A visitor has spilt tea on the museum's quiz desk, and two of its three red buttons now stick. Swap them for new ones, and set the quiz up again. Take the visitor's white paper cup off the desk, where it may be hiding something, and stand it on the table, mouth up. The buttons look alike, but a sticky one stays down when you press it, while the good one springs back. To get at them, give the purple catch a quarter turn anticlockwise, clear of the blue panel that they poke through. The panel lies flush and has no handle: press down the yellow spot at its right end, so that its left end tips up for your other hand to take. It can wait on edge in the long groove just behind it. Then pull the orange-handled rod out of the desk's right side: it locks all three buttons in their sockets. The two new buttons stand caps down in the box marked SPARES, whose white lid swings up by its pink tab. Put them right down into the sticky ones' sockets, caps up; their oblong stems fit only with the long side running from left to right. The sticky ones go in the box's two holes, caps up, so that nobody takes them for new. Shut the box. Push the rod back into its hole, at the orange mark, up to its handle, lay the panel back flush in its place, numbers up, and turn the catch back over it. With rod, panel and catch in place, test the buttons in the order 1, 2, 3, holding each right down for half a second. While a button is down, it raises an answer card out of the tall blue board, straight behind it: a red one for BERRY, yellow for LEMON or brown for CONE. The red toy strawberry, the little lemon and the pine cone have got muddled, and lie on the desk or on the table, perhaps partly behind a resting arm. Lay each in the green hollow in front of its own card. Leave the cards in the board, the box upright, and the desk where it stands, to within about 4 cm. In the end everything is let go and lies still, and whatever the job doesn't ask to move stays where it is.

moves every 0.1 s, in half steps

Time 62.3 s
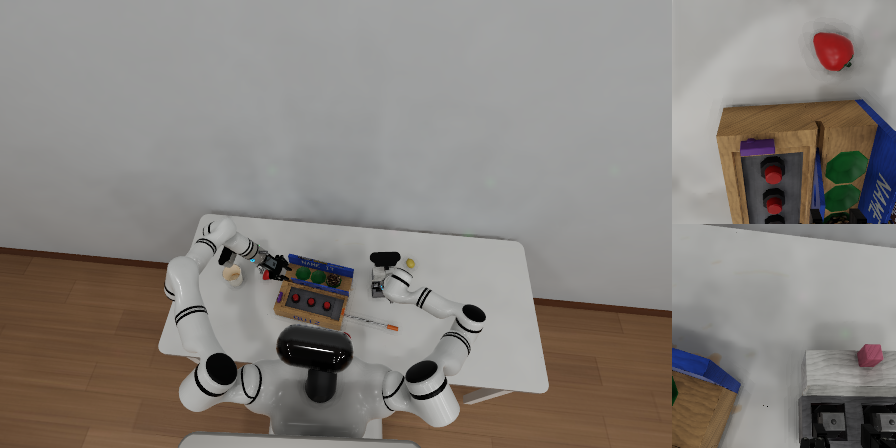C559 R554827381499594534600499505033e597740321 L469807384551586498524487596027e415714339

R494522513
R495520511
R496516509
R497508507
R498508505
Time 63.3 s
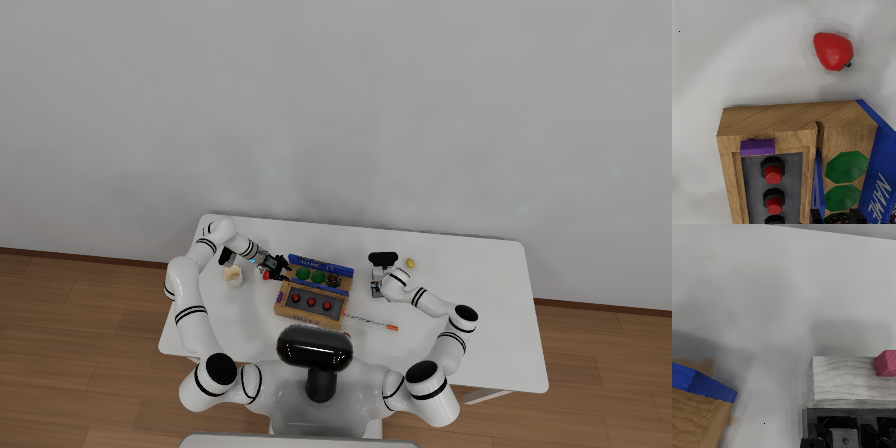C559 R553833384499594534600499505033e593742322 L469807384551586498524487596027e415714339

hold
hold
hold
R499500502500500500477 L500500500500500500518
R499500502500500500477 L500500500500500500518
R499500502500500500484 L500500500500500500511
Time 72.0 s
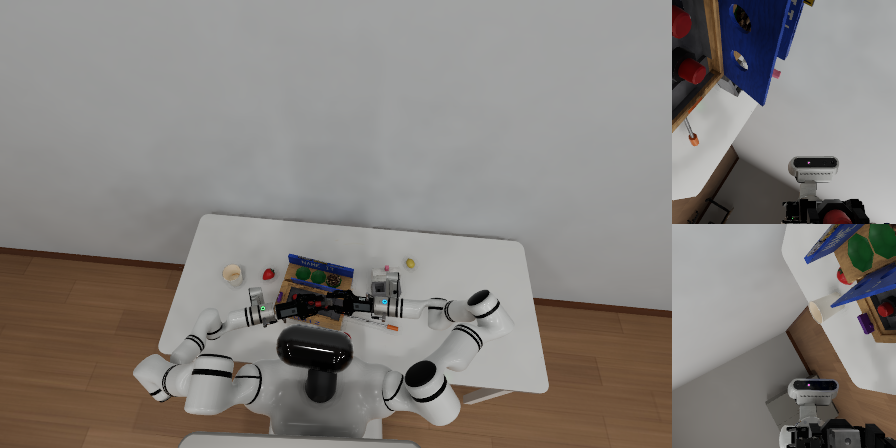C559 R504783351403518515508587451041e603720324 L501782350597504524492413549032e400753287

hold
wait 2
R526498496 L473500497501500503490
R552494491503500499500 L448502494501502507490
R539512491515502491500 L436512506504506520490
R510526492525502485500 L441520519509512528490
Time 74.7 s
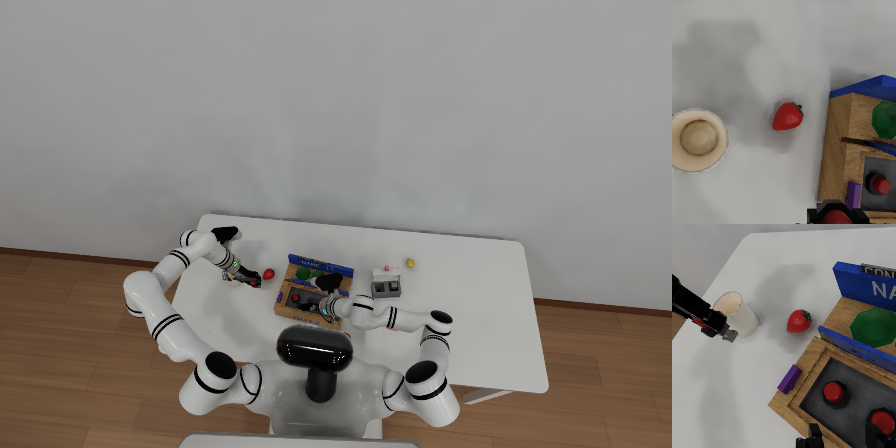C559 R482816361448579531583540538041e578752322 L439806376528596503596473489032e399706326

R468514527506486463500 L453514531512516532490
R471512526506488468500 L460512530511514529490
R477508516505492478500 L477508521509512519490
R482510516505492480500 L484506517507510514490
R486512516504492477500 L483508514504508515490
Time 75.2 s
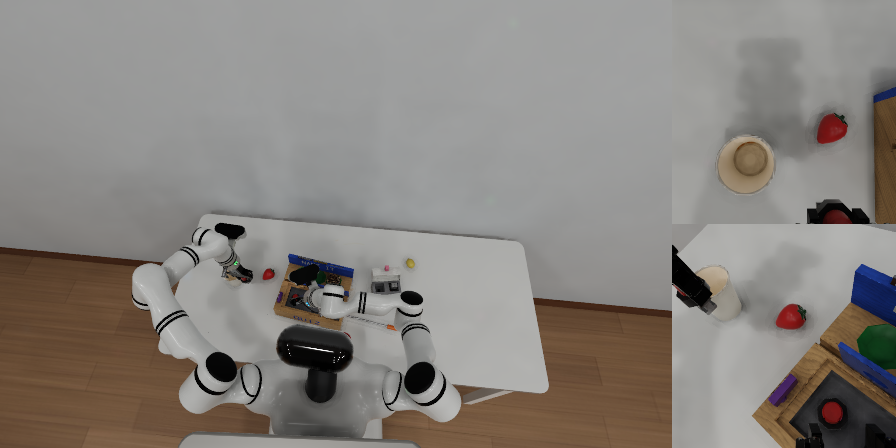C559 R478819366464588531587519546041e560745332 L430809381509599508598492479032e402704330

R484508517503494479500e434456520 L484506515505508513490
R485506509503494484500e446460517 L491504511505506509490
R488504512504496486500 L495502506
R491506511503496488500
R491508509501496487500
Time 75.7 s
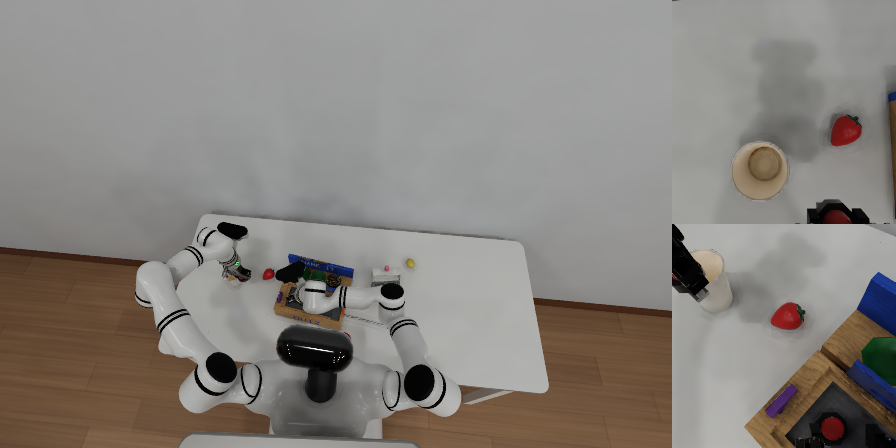C559 R475821370476592532587505550041e547737335 L428810382503599510597500476032e404704331

R491506509501496487500e453472501
R490506507501496489500e458470501
R493500506502498495500
hold
hold
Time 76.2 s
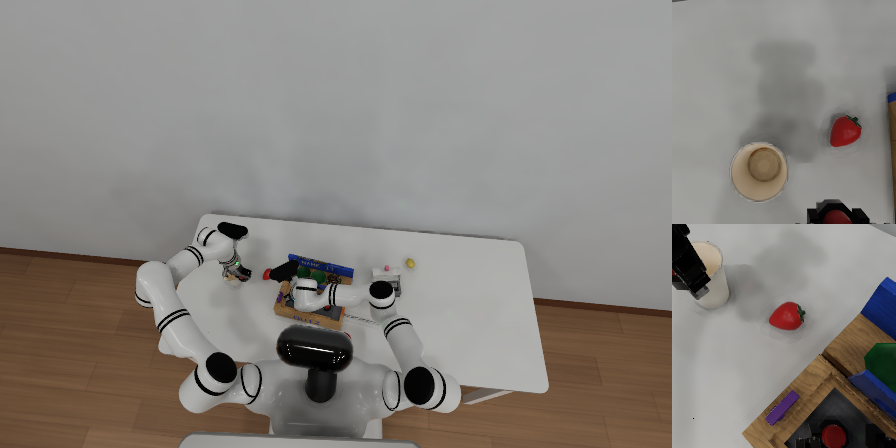C559 R473822371481593532586500551041e540733335 L428810383503599510597500476032e404704331

hold
hold
R501516498
R500530500
R500530500
R502526501e492496499
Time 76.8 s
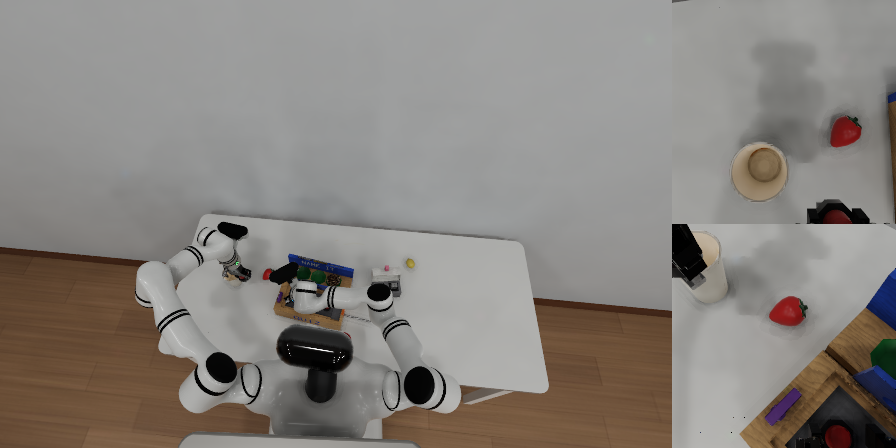C559 R473826371481593533586499551041e539735334 L428810383503599510597500476032e404704331

R501522498e493492501
R498514504
R499506506
R502510501
R500514500
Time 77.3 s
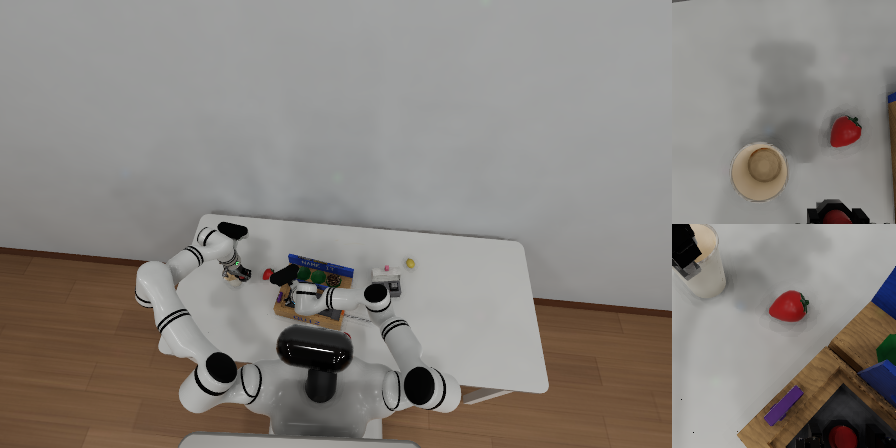C559 R473829371481593533586499551041e538734334 L428810383503599511597500476032e404704331

R503518499e492494499
R503514499e493490501
R498502504
R500498509
R502500505
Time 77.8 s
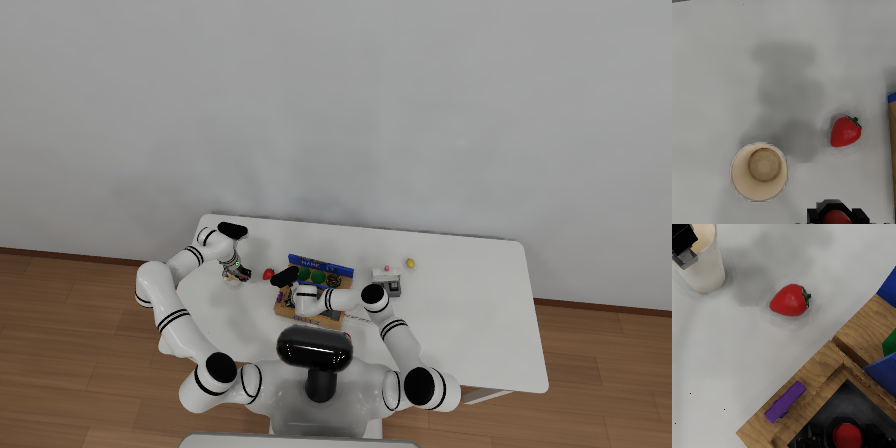C559 R473832371481593532586500551041e537734334 L428810383503599511597500476032e404704331

hold
hold
hold
R501500503500500500481
R502500501500500500481
R502500501500500500487
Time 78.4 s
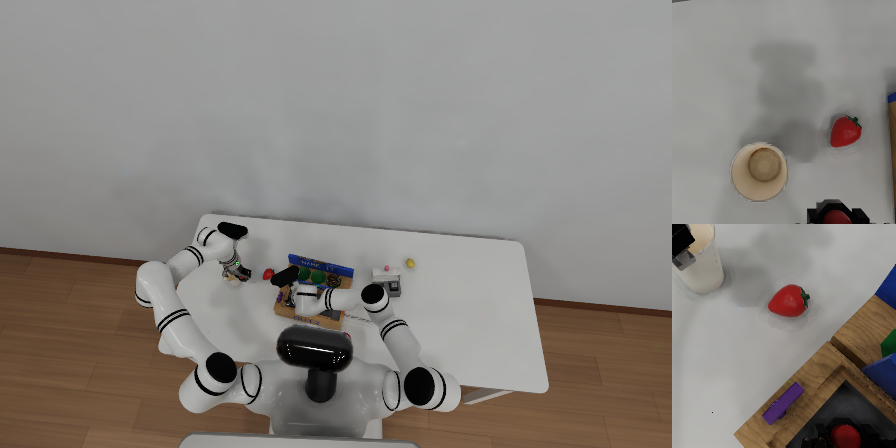C559 R473832371481593532586499551032e537734334 L428810383503599511597500476032e404704331

R500500500500500500492
R500500500500500500492
R500500500500500500492
R500496500
R501492503
R501486503
R499484502
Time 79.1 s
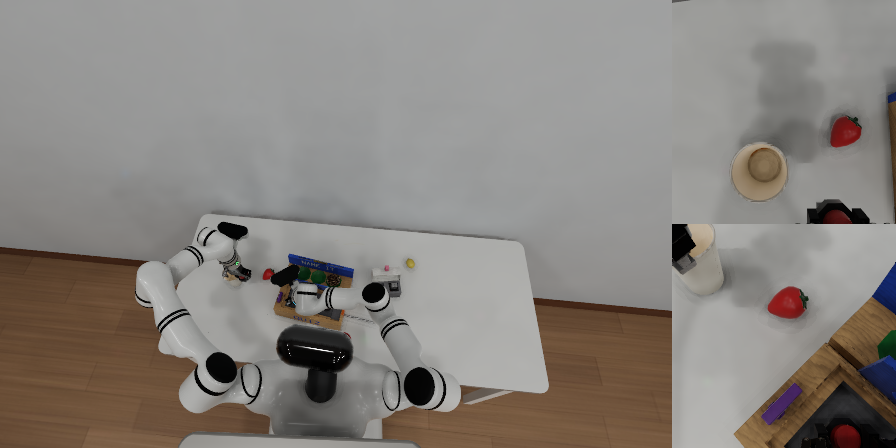C559 R473831371481593532586500551032e537733334 L428810383503599511597500476032e404704331

R499486502
R499486502e497476507
R499484502e496472509
R498484504
R499486502
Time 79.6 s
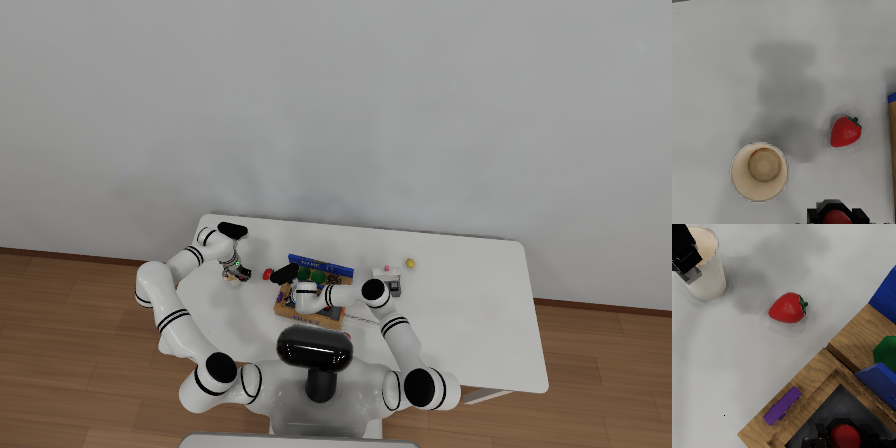C559 R473827371481593532586500551032e537729336 L428810383503599511597500476032e404704331

R500486500
R499488502
R499492502
hold
hold
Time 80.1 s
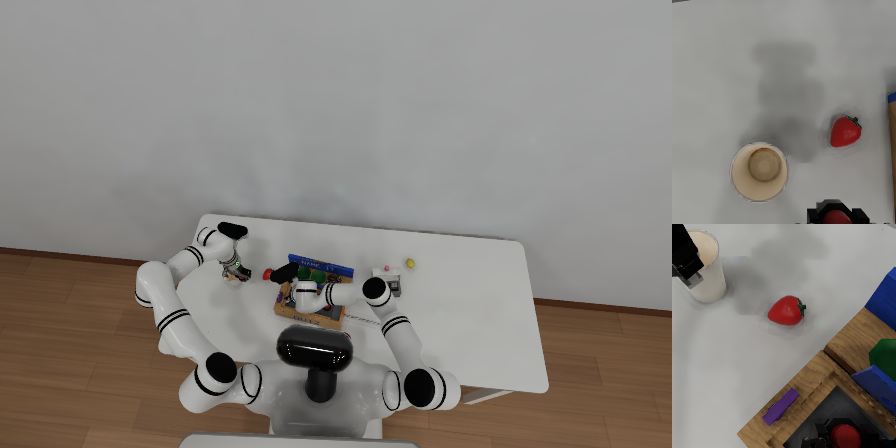C559 R474826371481593533586499551032e538727336 L428810383503599511597500476032e404704331

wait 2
R498478499
R498456499
R506436505 L521500492
R519428506499502502490 L542500484499502502490
R522434510 L552498482
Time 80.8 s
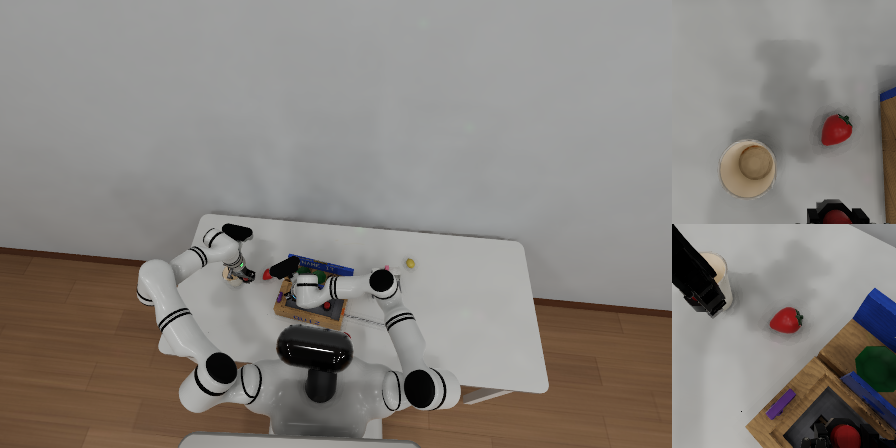C559 R475813371481593531586501551032e542720339 L433810381502599510597500476032e405703332

R538444513499506502490e541450516 L558498483
R552452511498508504490e556452517 L566500480501504503490
R561452515498508505490 L576502478502506501490
R544470514498506504490 L553500485502506501490
R548474511498508504490 L550504487
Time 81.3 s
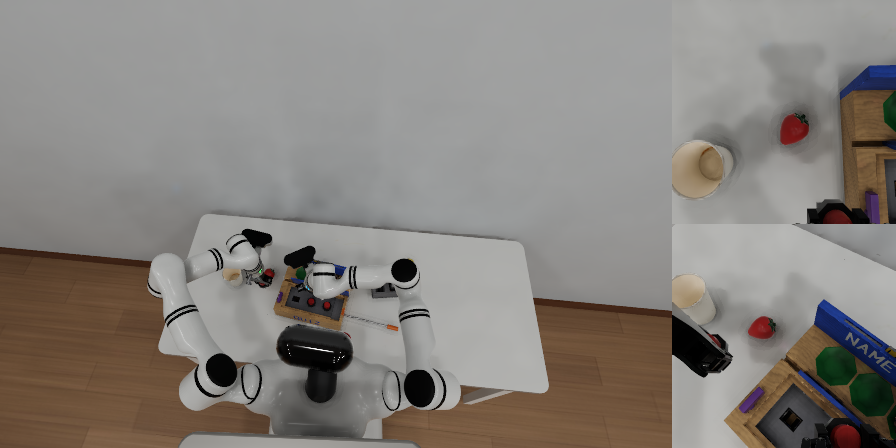C559 R485803373480593531588504547032e553711342 L446810377502599511597501474032e410702336

R557472506496510505490 L559510485e528520520
R569466512496512505490 L577512480e536526523
R550478512499508502490 L549510483
R552488511500510500490 L549512485498502499490
R564494509497512501490 L560514488
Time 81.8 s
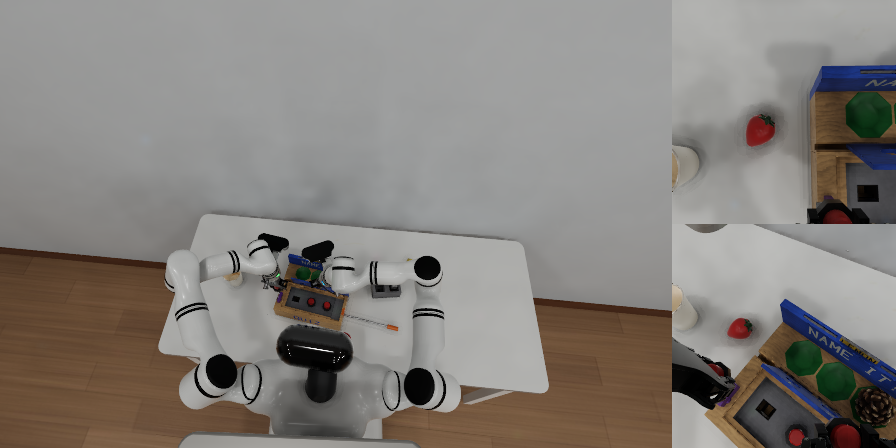C559 R499797374479593530592508539032e567707342 L461813374501599511597502475032e418706341

R578494516497514501490 L575518484497500497490
R554496511500510500490 L550512487
R552504511500510500490e535486492 L530516492
R561512510501510498490e538488489 L526522496
R578516516501514498490 L532528493
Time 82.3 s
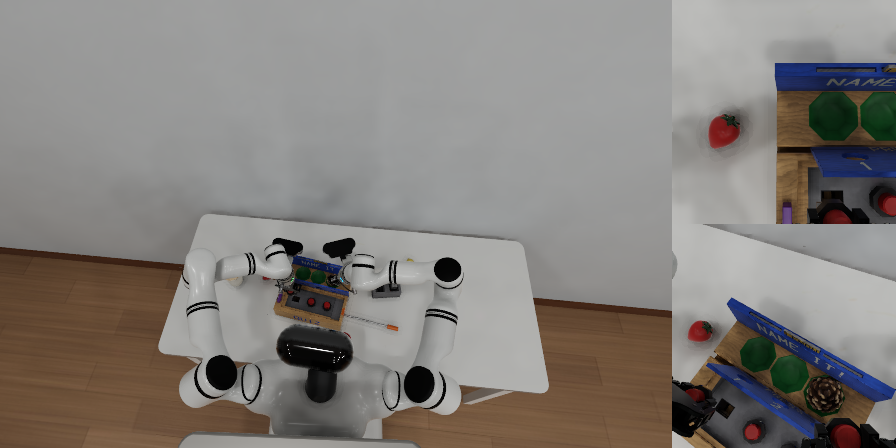C559 R512798376482593531595508531032e577704340 L471816372502599510597500476032e426710344

R550510510500510500490 L525518494
R553516509501510498490 L511522496e504528500
R559524511502512496490 L503528499e499534497
R574532512501514494490 L496538494
R547520508501508498490 L499526493
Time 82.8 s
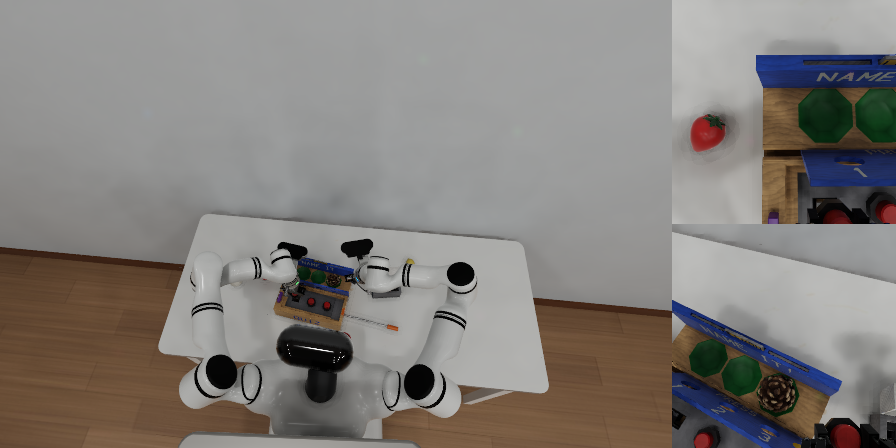C559 R528802379488593534598505521032e586706337 L474823372502599511597500475032e429716344

R547520508501508498490 L500512496
R557526510502512496490
R572534511501514494490
R546522505501508498490
R549524509501510498490e515500491
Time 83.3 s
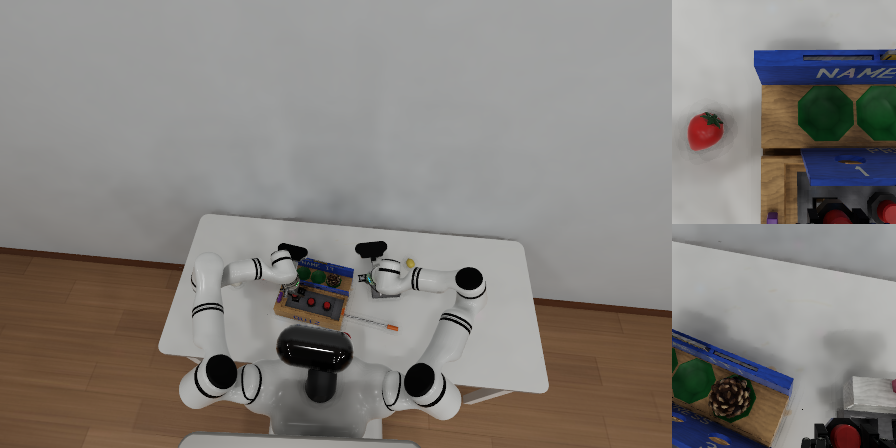C559 R539808381493593536599502514032e591708334 L474824371503599510597500475032e429717344

R557530510502512496490e516502490
R569532514502514495490
R542520510501508498490
R529526504501506498490 Le495510498
R522532505 Le495510498
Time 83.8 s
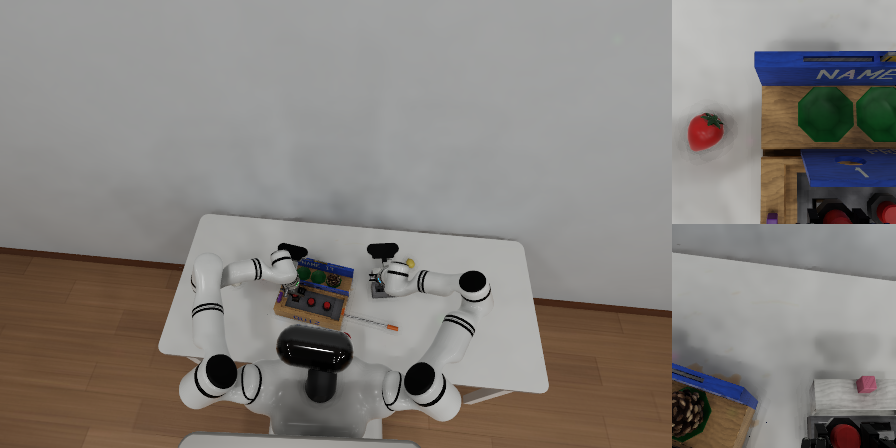C559 R551814384498592538600500506032e594710333 L474824371503599510597500475032e429718344

R522538499498504499490
R514526498
R505522498
R501524498
R499524497
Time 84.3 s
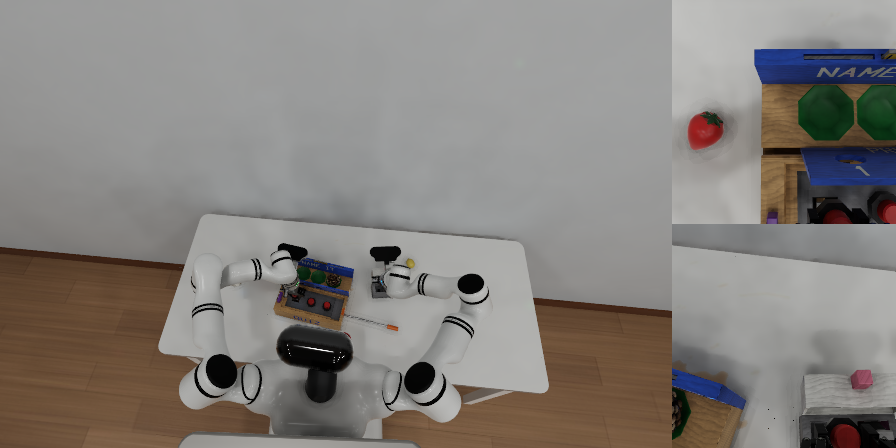C559 R553820384499593538600500504032e594714332 L474824371503599510597500475032e428718343

R499520497
R501518498
R502520496
R502520496
R501514498
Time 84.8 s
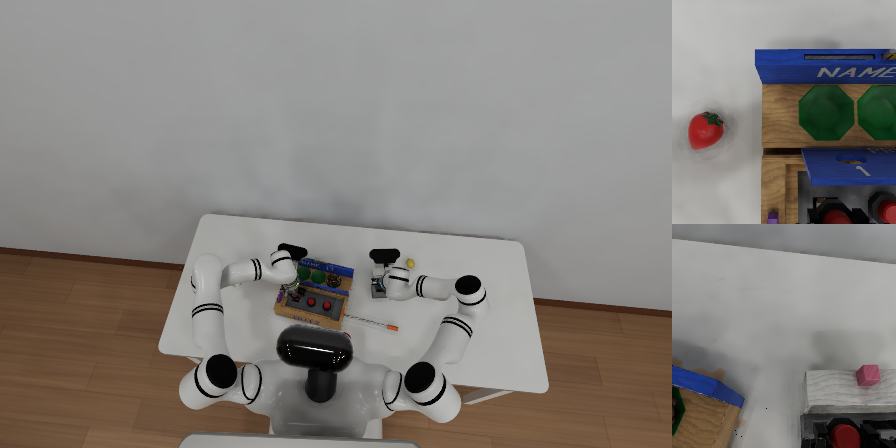C559 R553824384499593537600500504032e593717332 L474824371503599510597500475032e428718343

R501508498
R501504498
R501504498
R501504498
R501504498
R501504498
hold
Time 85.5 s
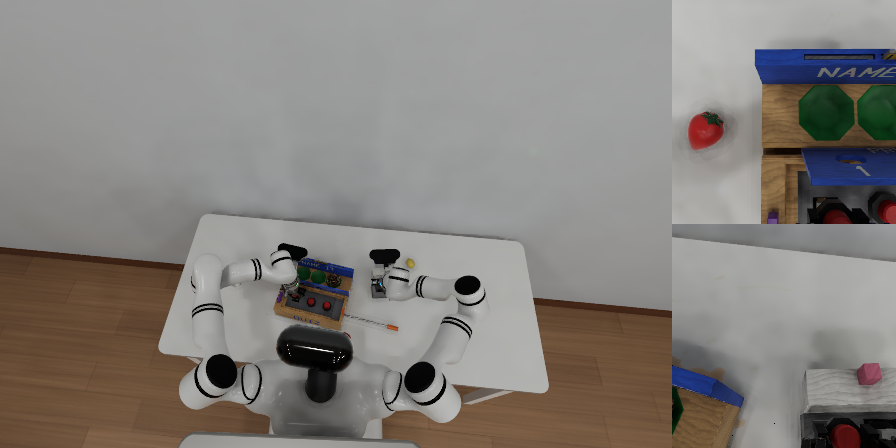C559 R553824384499593537600500504032e593717332 L474824371503599510597500475032e428718343

hold
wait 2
R499506497 L500504500
R498512495 L500510500
R498512495500498500490 L500512500
R499512497 L500512500
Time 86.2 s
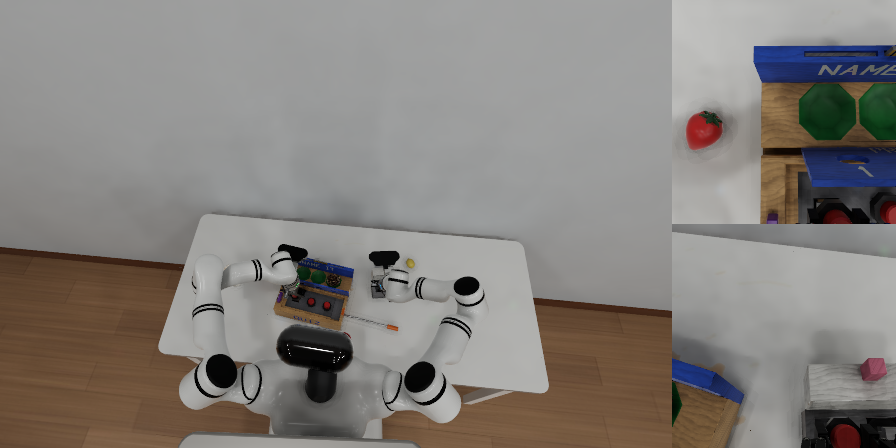C559 R553826384498593537600500505032e593719332 L474826371503599510597500475032e429720343

R500514500 L500512500
R501514498 L500510500
R499514497 L500510500
R498514499 L501512503
R498514499 L500512500
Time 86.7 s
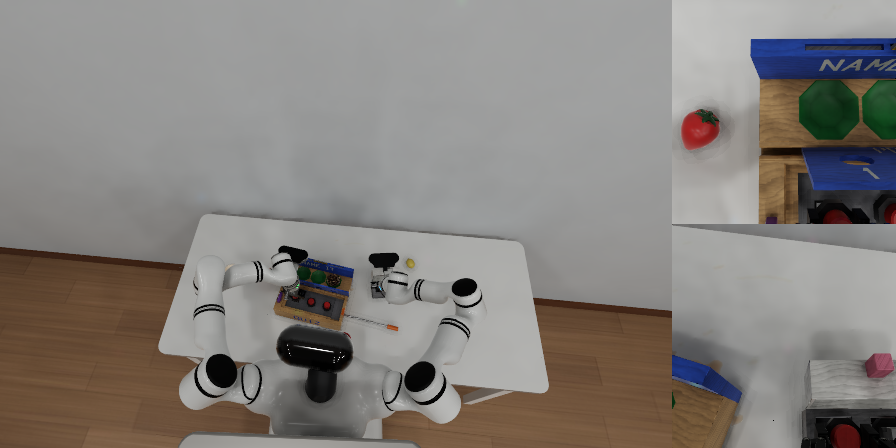C559 R553830383498593537600500505032e593721332 L474828371503599510597500475032e429721343

R498514499 L499512502
R500514500 L499512502
R500514500 L501510503
R500514500 L501510503
R499514497 L499510502
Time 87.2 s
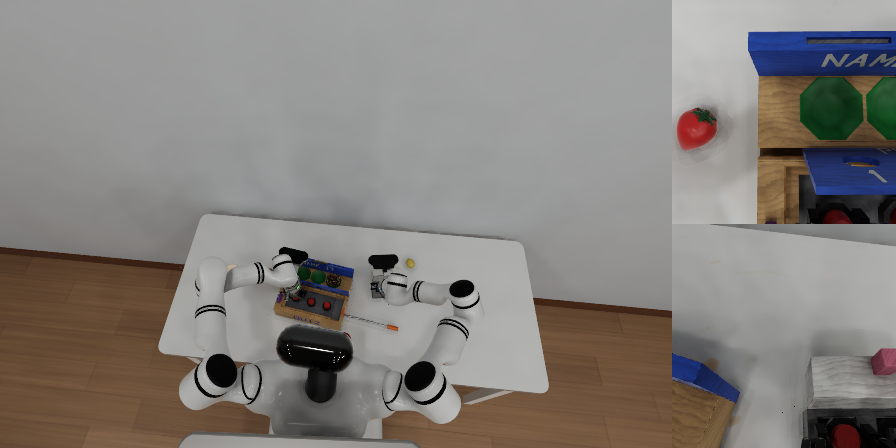C559 R553833384498593538600500505032e592724332 L474831371502599510597500475032e430723343

R499512497 L499508502
R498508499 L501508503
L501508503e498516495
L499506502e495514496
L499504502
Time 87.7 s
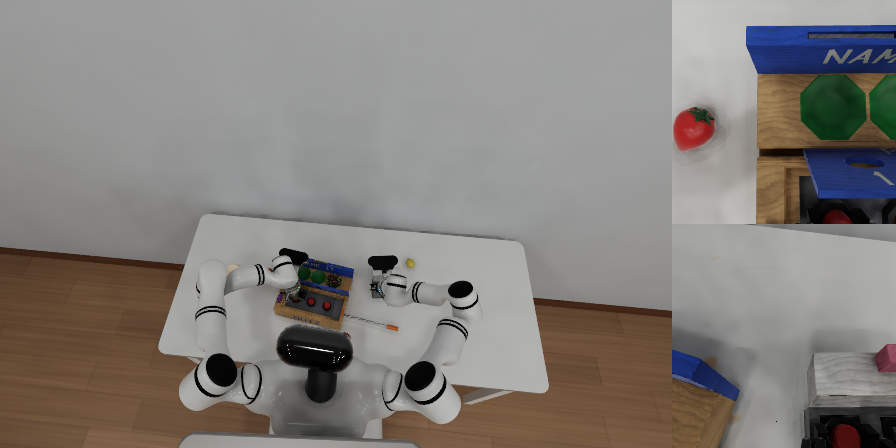C559 R553834383498593537600500505032e592725332 L474833371503599510597500475032e430725342

hold
hold
R500500500500500500514 L499500502501500498514
R500500500500500500509 L499500502501500498512
R500500500500500500507 L499500502500500500509
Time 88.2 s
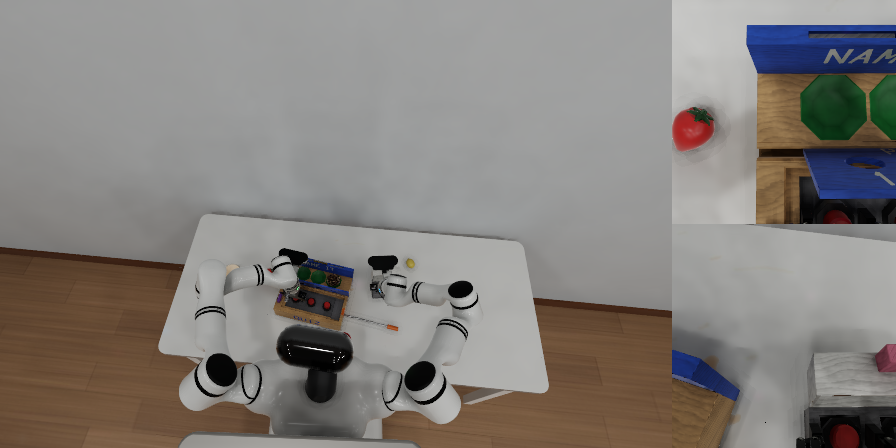C559 R553834383498593537600500505041e592725332 L474833371503599510597500475042e429725342

hold
hold
hold
R500474500 L501478498
R501450498 L501458498
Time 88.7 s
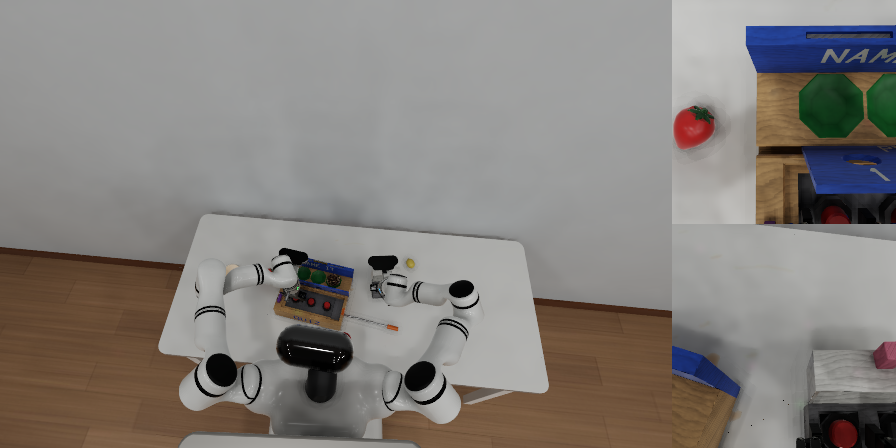C559 R553832382498593537600500505041e593723332 L475830370503599510597499475042e429724342

R525438494498500499500 L498442505
R549442485 L495440506
R552462486 L497462507
R538482489498500499500 L496486505
R525494489
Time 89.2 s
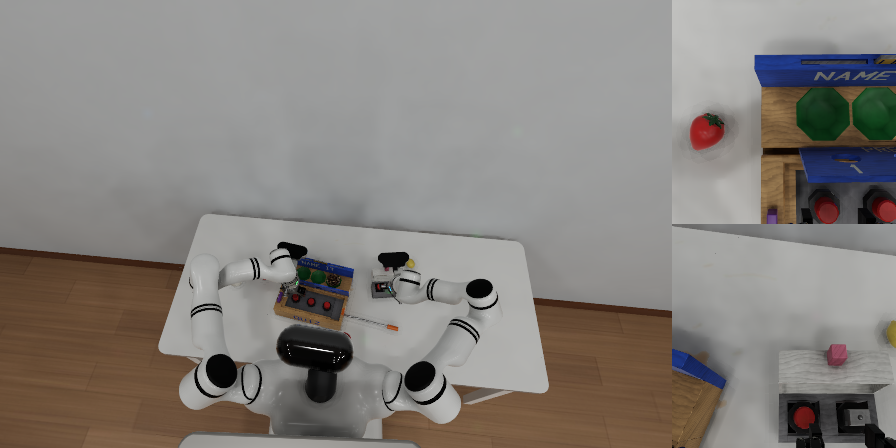C559 R561823380498594535600499506041e599713328 L474822371503599510597500475042e427718343

R519494491
R518496490
R517496492
R517496492498500499500
R514496493
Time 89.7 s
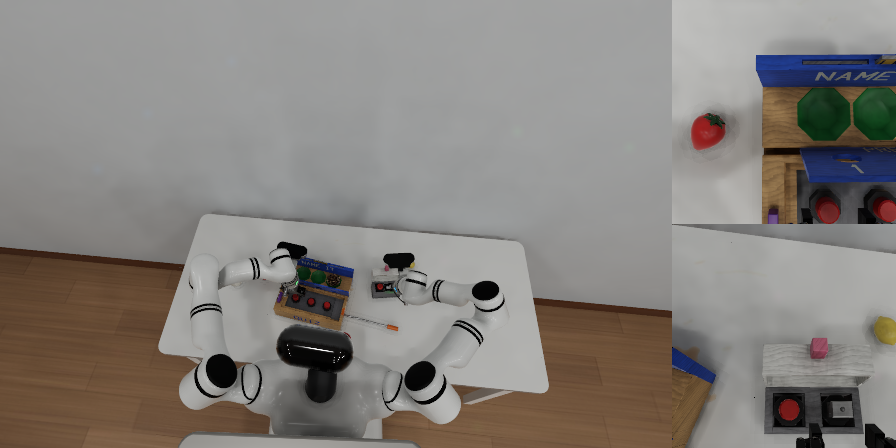C559 R564822378499594535600499506041e602712327 L474821371503599510597500475042e427718343

R510498493
R506500496
hold
hold
hold
R504508506506500501494
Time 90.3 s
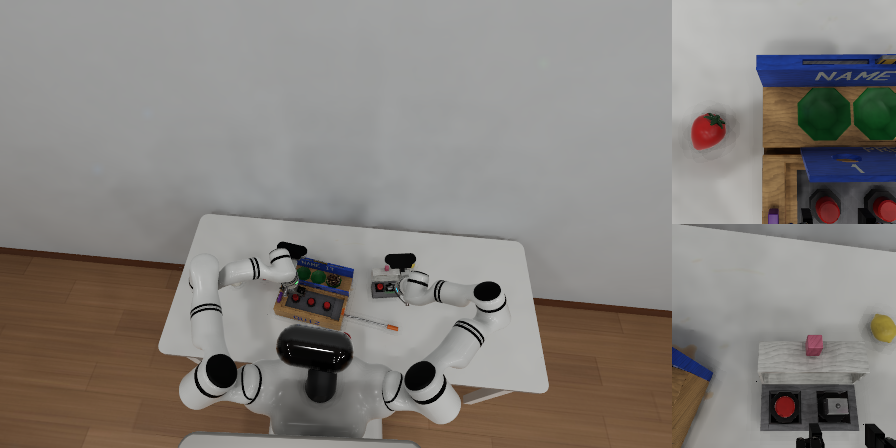C559 R565822377499594534600499506041e602711326 L474821371503599510597500475042e427718343

R505520513515500500494
R502532514522498501495
R498536510519496502500
R499528502510498502500
R498522504505500502500
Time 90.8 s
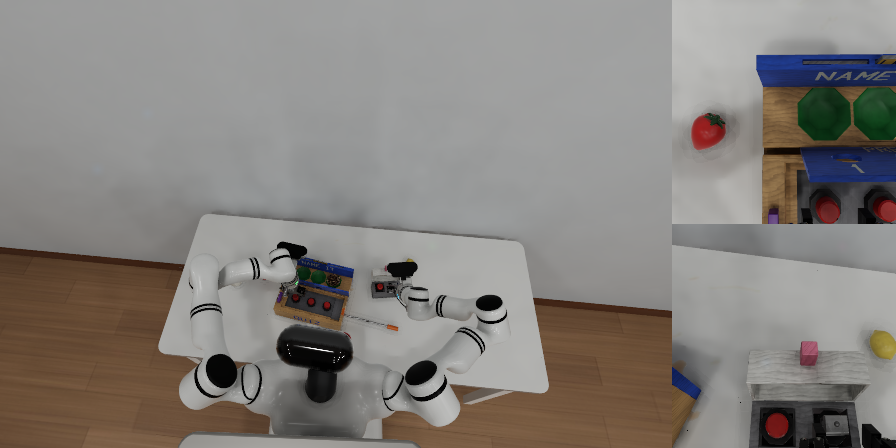C559 R567828381498588548600499506035e606721321 L474821371503599510597500475042e427718343

R498518510
R497520507
R496512505502500501500
R498510504
R498512505
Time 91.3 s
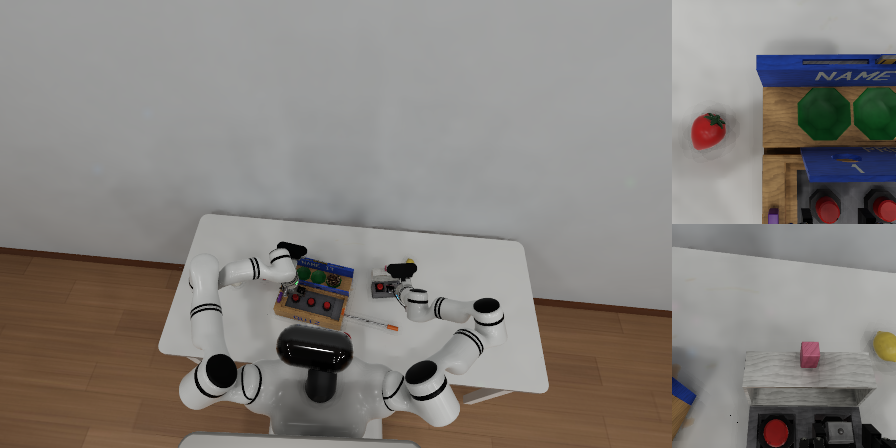C559 R567831383498587550600499506035e605725321 L474821371503599510597500475042e427718343

R499514508
R497514507
R496510505
R496504500
R496500500
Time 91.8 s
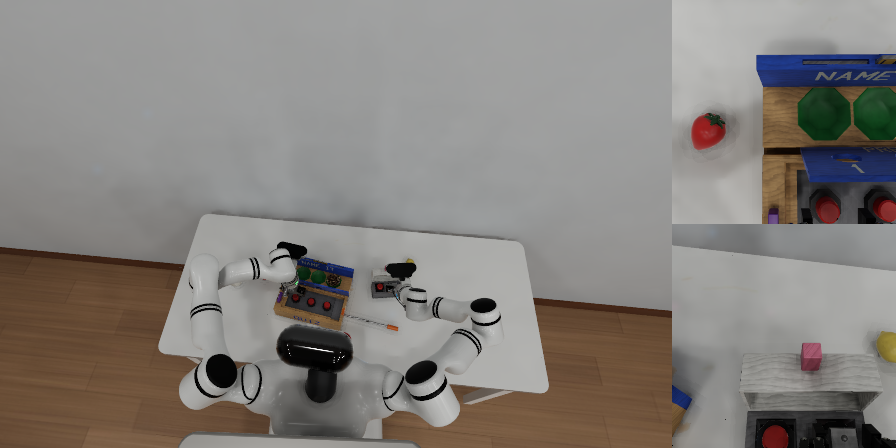C559 R567833385498587550600499506035e604727321 L474821371503599510597500475042e427718343

hold
hold
R497500501500500500476
R497500501500500500476
R497500501500500500484
R500500500500500500489
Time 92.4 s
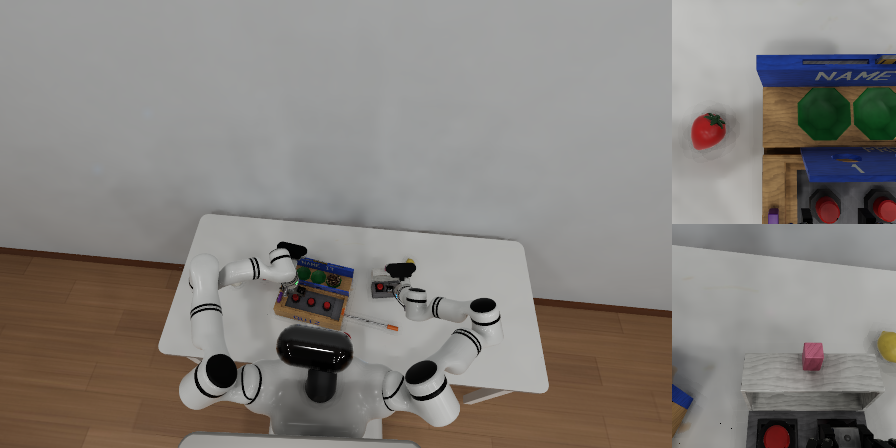C559 R567833385498587550600499506022e604726321 L474821371503599510597500475043e426718343

R500500500500500500489
R500500500500500500489
R500476500 L505492494498498490500
R500454500 L509484489498498479500
R502432505 L507476485496496470500
R504424506 L504472482495496467500
R506446507 L498482490497494479500
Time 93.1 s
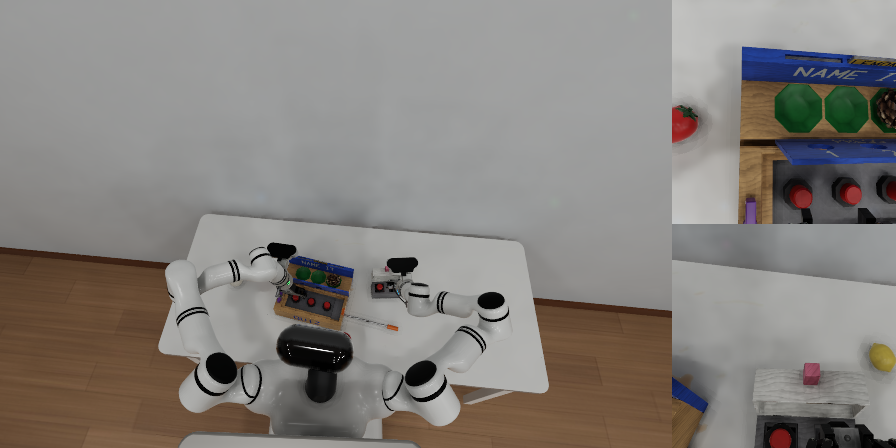C559 R566822384497587549600500506022e606718321 L477816368523597507595479476043e414718337

R488452497501500512490 L501484489497494479500
R469448481500502524490 L512474483494496469500
R479458488502502519490 L501484487495496478500
R481474483502502521490 L498484486495494478500
R463478474499502530490 L513472482495496467500
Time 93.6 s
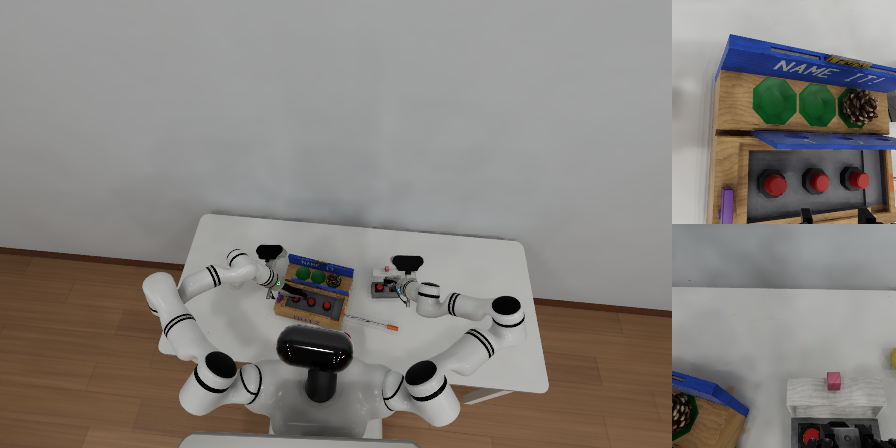C559 R558812381481585550598518506022e611712316 L480810364545589504588457478043e403720329

R452474470499504537490 L508470477492492464500
R457474469499504537490 L504474476491492463500
R455474469500504538490 L506472476491492463500
R457474469500504538490 L507474475491492463500
R455476464499504537490 L512474473491494463500
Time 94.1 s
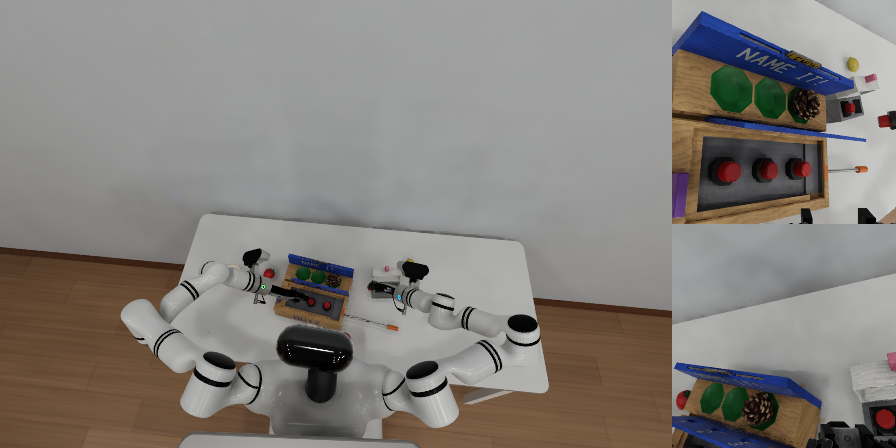C559 R545805374456574551587550504022e617713305 L483802358571570502569430483043e394729315

R456476467499504537490 L512474473489494462500
R451476467498502539490 L514472474490494460500
R451476469498502539490 L514470474490494460500
R452474471499504537490 L514470474489494462500e506540463
R451474469500504538490 L516470474491494461500e510538467
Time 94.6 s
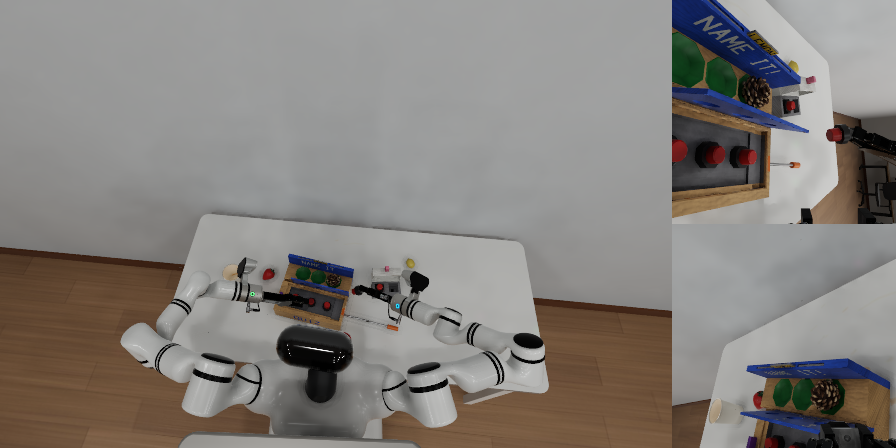C559 R532797367435555552566575502022e620720296 L486793352591542501542410490043e394740304

R449476468500504539490 L514468478491494461500
R451476469498504539490 L514468478490494460500
R450474471498502539490 L517466477491496461500
R448472470500502539490 L517466477491496461500
R447472472500504539490 L514468480492496464500
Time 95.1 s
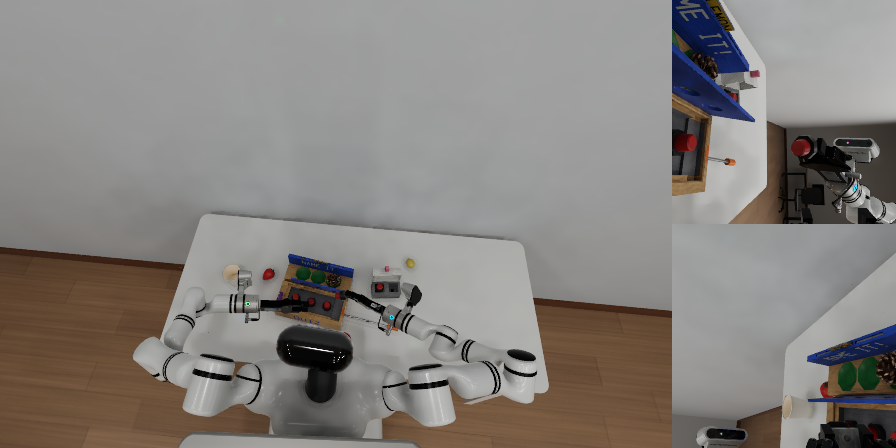C559 R520791360422534553540592501022e619730291 L489785347599514502514401497043e399750298

R450474471499504537490 L512474483494496469500
R469484481500502524490 L509484491496498480500
R474486486500502520490 L505494498499498493500
R474484486499502522490
R471484482499502522490e485528500
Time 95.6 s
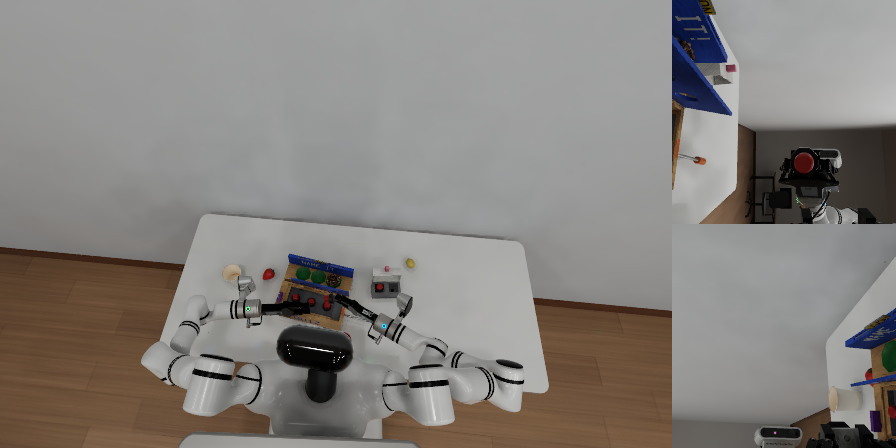C559 R511786354417514554516599500022e615741287 L491782345600500504500400500043e402754297

R479488488501502516490
R482488492500500513490
R485488493499500511490
R486492492499500511490
R487492494499500511490
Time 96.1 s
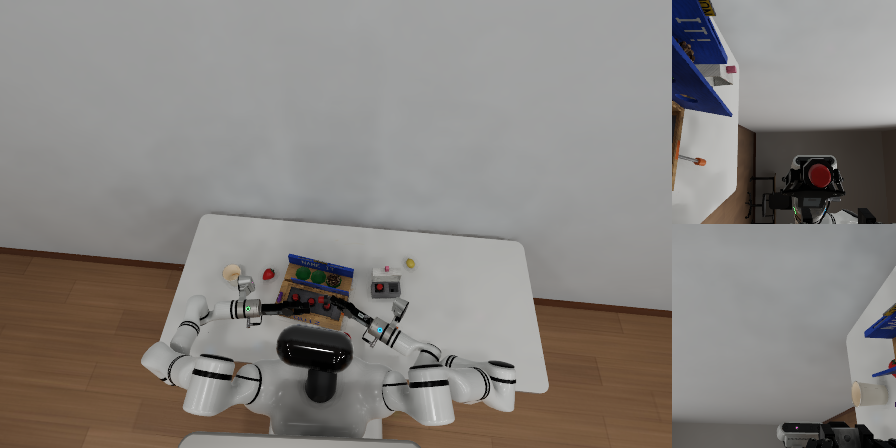C559 R507783352416505555506600500022e612745287 L491782345600500504500400499043e403754297

R488494492500502509490
R488490492500502509490
R492496494499500506490
hold
hold
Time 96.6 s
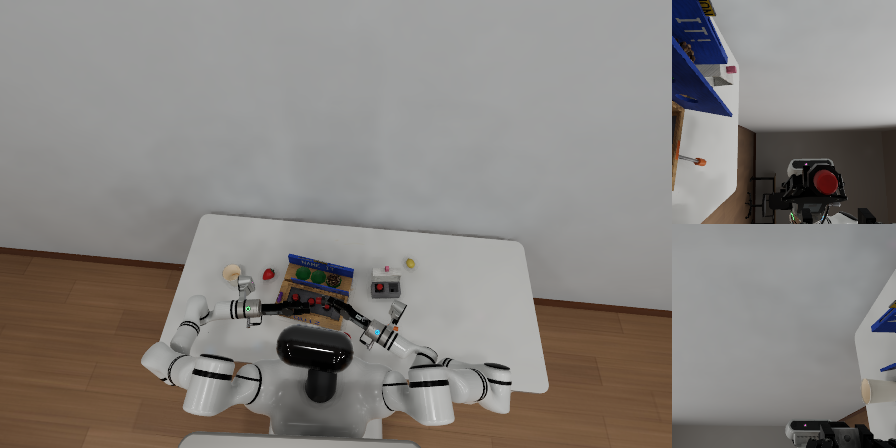C559 R505782351417501555501600500022e610747287 L491782345600500504500400499043e403754297

hold
hold
L517500512
L528502521
L524500520
L522500514
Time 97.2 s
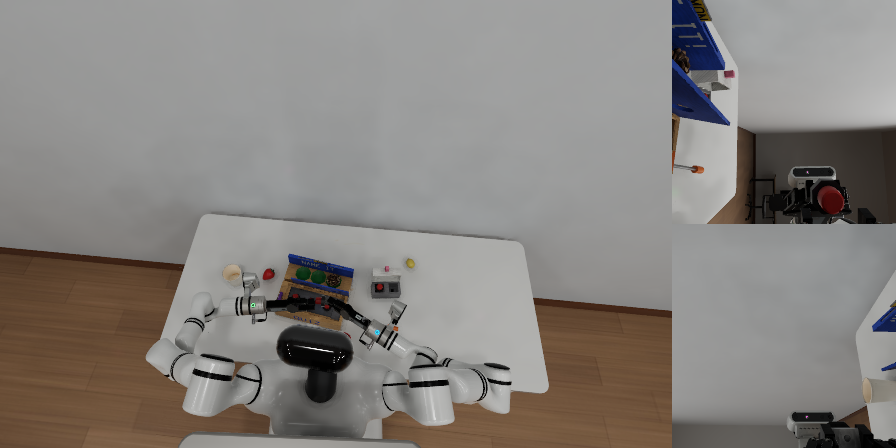C559 R505782351417501555501600500022e610747287 L495782348600500505500400499043e405755299

L522500514
L521500512
L516500509
L515500505
L516500503
